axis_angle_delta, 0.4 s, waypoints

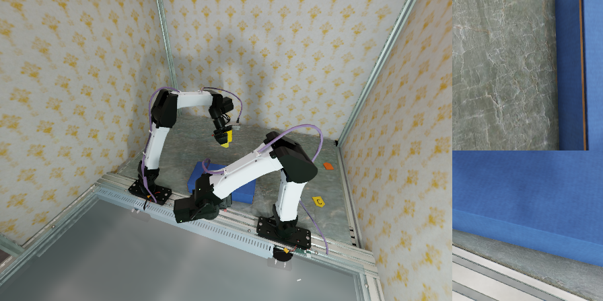R 4 -16 129, 73 28 -62, 37 -93 2, 86. L 318 25 145, -21 -48 -85, -95 -11 30, 85. Camera -395 -209 710, 73 25 -64, 32 -95 0

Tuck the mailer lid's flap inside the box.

done
